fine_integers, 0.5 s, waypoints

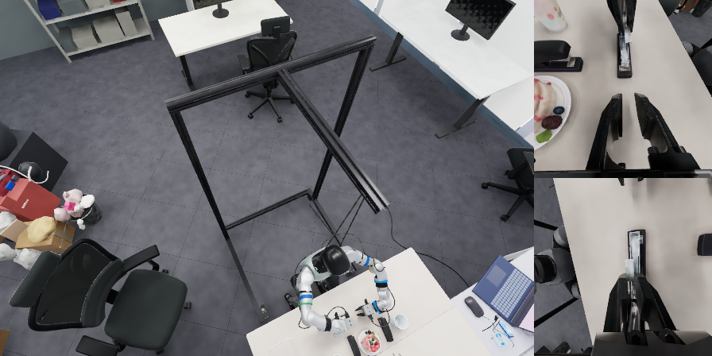R 265 -48 57, -19 39 -90, 94 -18 -28, 9. L 290 77 47, -14 -74 -66, -98 17 1, 20. Camera 138 -433 1800, -44 23 -87, 47 88 0
26535,-4844,5701,-21246,-16636,-1337,949,29027,7703,4712,15419,-18244,6876,1959

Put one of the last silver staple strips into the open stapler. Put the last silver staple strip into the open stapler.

27024,-5059,4725,-21068,-16785,-1468,0,29072,7777,4705,15449,-18236,6895,1977
